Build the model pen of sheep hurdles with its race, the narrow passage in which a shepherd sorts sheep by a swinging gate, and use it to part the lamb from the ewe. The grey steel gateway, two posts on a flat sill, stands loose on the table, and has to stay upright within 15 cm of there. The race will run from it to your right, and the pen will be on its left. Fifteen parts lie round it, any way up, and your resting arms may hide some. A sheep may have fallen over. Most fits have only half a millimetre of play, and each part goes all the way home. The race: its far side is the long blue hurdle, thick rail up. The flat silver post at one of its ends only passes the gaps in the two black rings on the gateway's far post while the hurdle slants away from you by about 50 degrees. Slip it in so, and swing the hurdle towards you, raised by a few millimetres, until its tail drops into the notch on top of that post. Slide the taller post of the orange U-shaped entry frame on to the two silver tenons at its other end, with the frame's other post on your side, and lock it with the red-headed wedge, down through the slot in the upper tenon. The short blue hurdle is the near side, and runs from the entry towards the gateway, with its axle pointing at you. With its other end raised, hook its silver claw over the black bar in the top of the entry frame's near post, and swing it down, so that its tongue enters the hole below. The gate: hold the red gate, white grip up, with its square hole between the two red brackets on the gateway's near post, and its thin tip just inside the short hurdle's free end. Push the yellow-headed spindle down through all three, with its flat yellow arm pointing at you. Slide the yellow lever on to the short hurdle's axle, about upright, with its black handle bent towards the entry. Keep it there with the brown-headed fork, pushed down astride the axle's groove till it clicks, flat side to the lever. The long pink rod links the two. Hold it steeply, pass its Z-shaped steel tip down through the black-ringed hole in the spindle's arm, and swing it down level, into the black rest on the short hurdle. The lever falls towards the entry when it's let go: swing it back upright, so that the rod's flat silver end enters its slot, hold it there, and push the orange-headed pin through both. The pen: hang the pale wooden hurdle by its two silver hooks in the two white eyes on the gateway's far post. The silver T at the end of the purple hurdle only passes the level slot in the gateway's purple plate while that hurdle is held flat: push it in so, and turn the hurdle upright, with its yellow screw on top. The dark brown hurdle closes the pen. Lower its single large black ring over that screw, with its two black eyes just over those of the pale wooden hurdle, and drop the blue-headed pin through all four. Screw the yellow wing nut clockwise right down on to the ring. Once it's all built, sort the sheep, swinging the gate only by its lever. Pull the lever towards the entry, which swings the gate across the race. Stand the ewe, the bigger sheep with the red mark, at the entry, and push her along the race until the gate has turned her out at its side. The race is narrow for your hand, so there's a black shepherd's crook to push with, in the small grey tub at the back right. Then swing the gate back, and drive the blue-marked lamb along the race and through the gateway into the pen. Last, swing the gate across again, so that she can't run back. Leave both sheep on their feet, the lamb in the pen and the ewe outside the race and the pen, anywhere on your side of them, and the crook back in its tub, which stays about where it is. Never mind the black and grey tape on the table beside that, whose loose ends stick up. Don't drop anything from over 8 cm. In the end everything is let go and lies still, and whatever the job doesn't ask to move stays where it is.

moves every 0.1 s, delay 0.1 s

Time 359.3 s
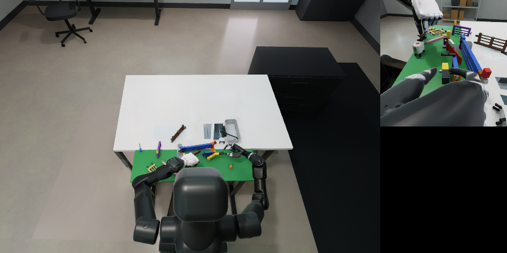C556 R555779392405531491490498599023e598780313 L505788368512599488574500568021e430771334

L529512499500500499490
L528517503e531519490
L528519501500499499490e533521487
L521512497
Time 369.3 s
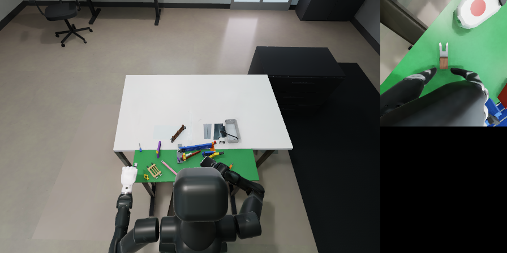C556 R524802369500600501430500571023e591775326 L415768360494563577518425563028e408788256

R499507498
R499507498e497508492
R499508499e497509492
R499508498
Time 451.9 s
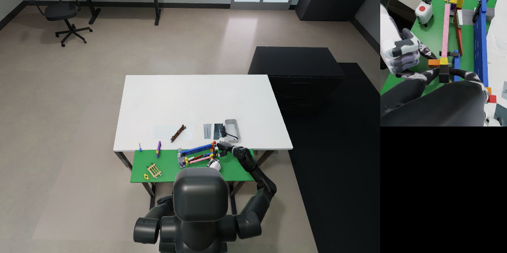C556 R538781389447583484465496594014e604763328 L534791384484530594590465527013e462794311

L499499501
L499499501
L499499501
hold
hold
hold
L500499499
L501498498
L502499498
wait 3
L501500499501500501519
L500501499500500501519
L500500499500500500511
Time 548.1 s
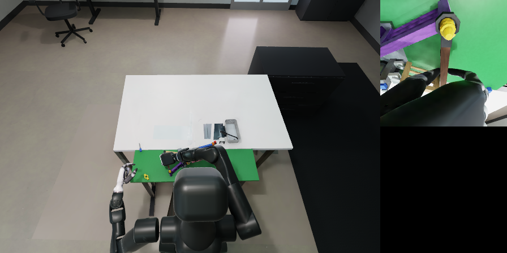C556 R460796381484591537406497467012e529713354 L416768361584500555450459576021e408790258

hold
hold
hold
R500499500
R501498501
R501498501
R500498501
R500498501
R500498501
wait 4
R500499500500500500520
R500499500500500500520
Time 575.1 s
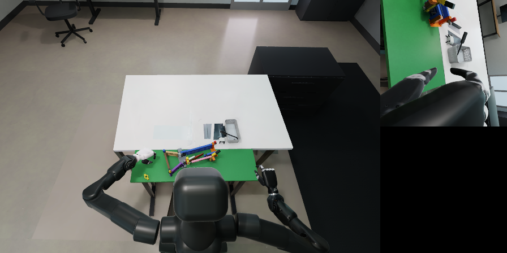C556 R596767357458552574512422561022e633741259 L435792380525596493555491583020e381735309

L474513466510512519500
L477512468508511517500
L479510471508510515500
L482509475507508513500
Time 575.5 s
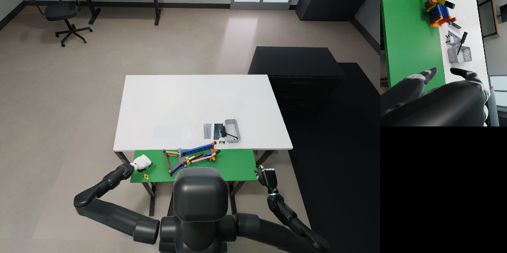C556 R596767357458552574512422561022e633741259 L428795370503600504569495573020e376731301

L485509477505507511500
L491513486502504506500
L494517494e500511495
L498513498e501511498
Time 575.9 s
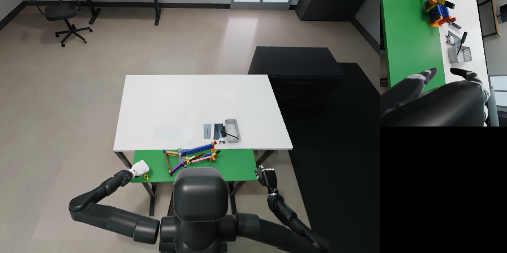C556 R596767357458552574512422561022e633741259 L422798363489598513576500565020e374728295

L500508497
L501504497
L501502499
L501502499
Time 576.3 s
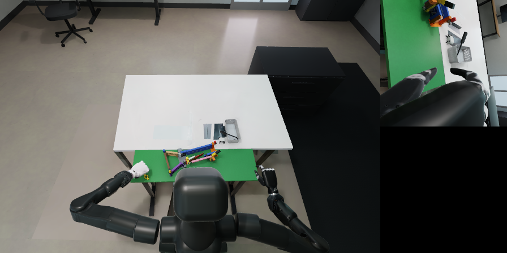C556 R596767357458552574512422561022e633741259 L422801362489599512575500566020e374730295

L501502499
hold
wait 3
L500503500
L499506501
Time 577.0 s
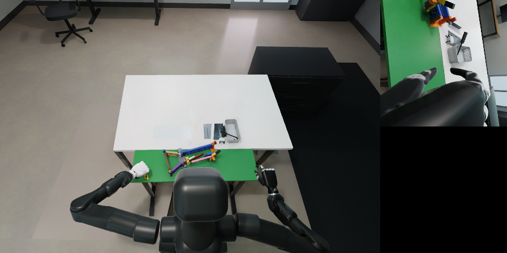C556 R596767357458552574512422561022e633741259 L422801362488599512576501565020e374731295

L500506500
L500507500
L500507500
L500506500
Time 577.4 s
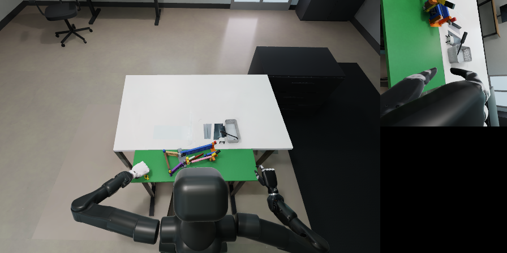C556 R596767357458552574512422561022e633741259 L422803363488598513576500565020e375732295

L500507500
L499508500
L500507500
L500507499
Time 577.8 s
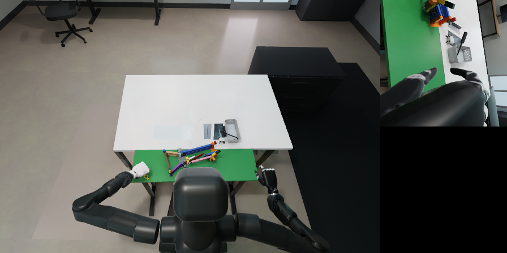C556 R596767357458552574512422561022e633741259 L421805363488598513576500565020e375734296

L500508499
L499507499
L500506499
L500505500
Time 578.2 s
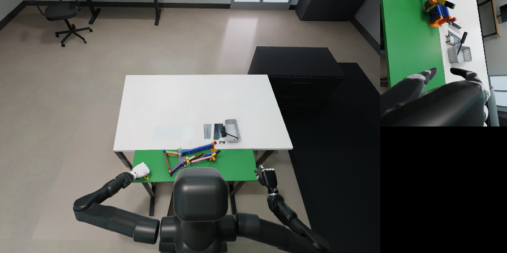C556 R596767357458552574512422561022e633741259 L421808363489599513576500565020e375735296

L500504500
L500504499
L500502499
L500502499
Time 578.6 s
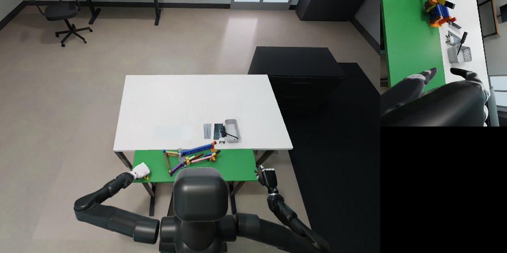C556 R596767357458552574512422561022e633741259 L421809363489599513576500565020e376736296

hold
hold
L500501500500499500500
L499502500
L499503500
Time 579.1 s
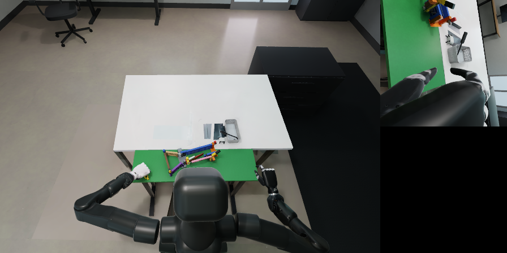C556 R596767357458552574512422561022e633741259 L422809363489599513576500565020e376736296

L500503500
L500503499
L500503499
L500503499
L500503499
L500500500
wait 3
L500500500
L501499499
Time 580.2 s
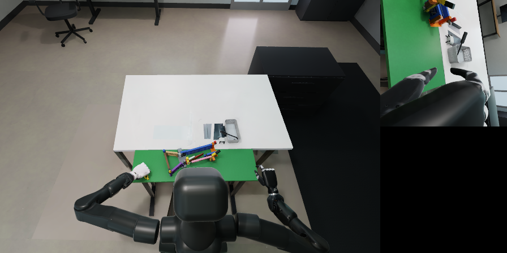C556 R596767357458552574512422561022e633741259 L422809363489598513576500566020e376736296

L501499499500500500476
L500499500500500500476
L500499500500500500494
L500499500500500500494
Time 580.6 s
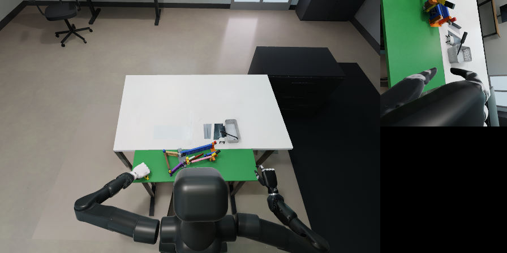C556 R596767357458552574512422561022e633741259 L422809363488598513575500566011e376736296

L500499500500500500494
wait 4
L500491500
L500482500
L513475503501502499495
L525471507502504499495
L543466509503507499495
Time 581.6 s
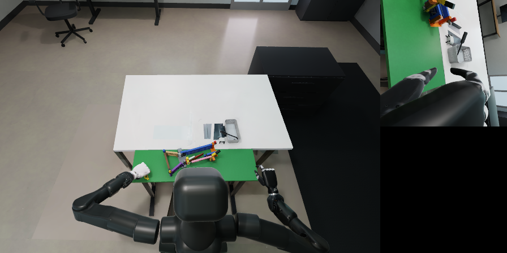C556 R596767357458552574512422561022e633741259 L424804362488599510576502565011e375733297

L555463510503508499495
L562461510503510498495
L564460511503511498495
L561462511503510498495
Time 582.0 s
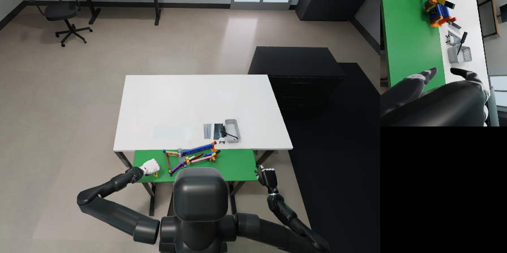C556 R596767357458552574512422561022e633741259 L442793363488599511581503558011e379734306

L559463511503510498495e524508540
L546474508503508498495e521511530
L535486506503506497495
L518502503502503498495
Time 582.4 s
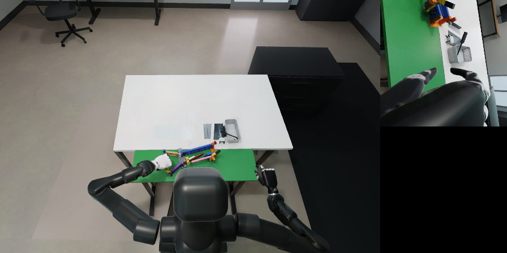C556 R596767357458552574512422561022e633741259 L460782366491599514587501549011e386736318

L507511502
L503509501
L501506500
L501501502
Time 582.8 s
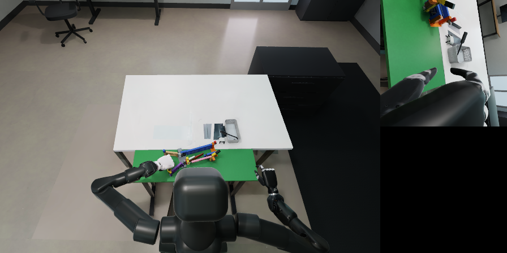C556 R596767357458552574512422561022e633741259 L463785366492599515588500548011e388739320

L501499502
L501499501
hold
hold
hold
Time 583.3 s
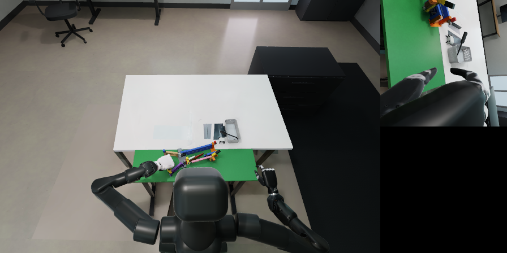C556 R596767357458552574512422561022e633741259 L463785367492599515588500548011e388739320

hold
L501502500499500500495
L501504500498499499495
L501506500497499498495
L501507499497499498495
L500505499
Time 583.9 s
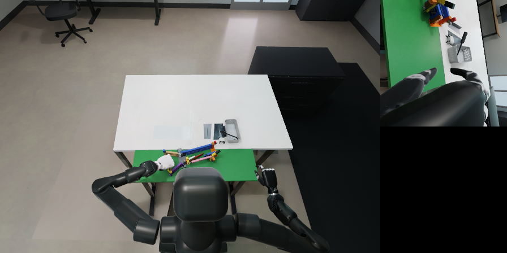C556 R596767357458552574512422561022e633741259 L463786367493599514587499549011e388740320

L501502498
hold
hold
hold
L500502499
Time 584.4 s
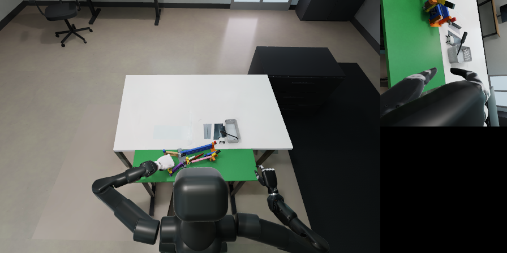C556 R596767357458552574512422561022e633741259 L463787367494599513587499549011e388740320

L500503500
L500503500
L500504499500501501495
L500504499
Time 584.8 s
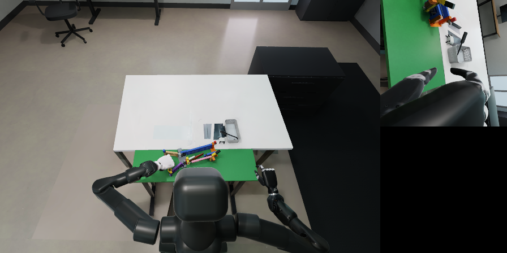C556 R596767357458552574512422561022e633741259 L463787367494599512587499549011e388741320

L500504499
L500503500
L500503500
L500503500
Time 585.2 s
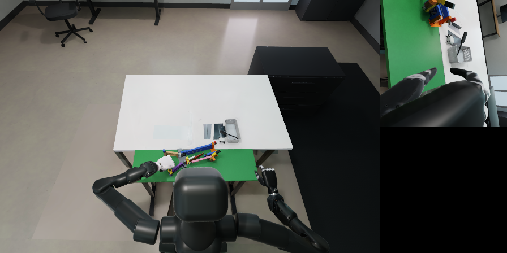C556 R596767357458552574512422561022e633741259 L463789367493599512587500549011e389741320

L500504500e501508498
L500504500e501509497
L500504500
L499505500
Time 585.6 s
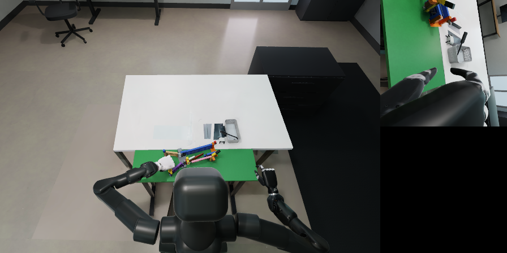C556 R596767357458552574512422561022e633741259 L464790367494599512587499548011e389743320

L499505500
L500500500
hold
hold
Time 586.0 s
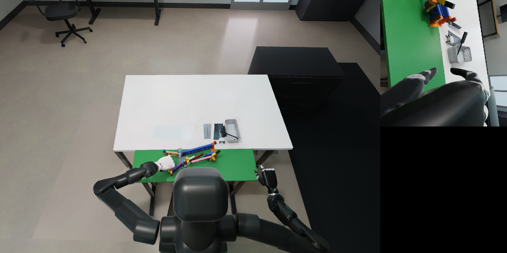C556 R596767357458552574512422561022e633741259 L464790367494599513587499549011e389743320

hold
L500497500
L499494500500499500495
L498493500
L498492500501498500495
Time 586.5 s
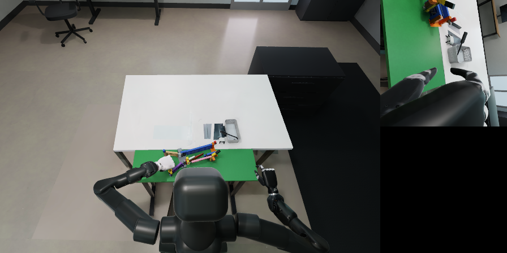C556 R596767357458552574512422561022e633741259 L463789367493599512587500549011e389743320

L498493501
L499496501
L498498501
L498498501
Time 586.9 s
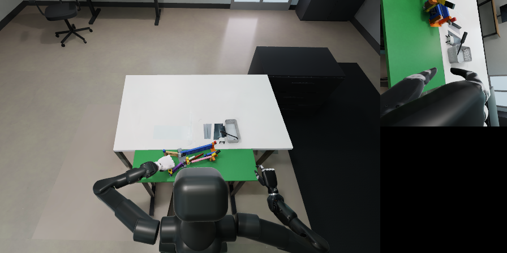C556 R596767357458552574512422561022e633741259 L463788367493599512587500550011e389743320

L499498501
L499498501
L499498501
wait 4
L500501500499501501495
L501502500
L501502500
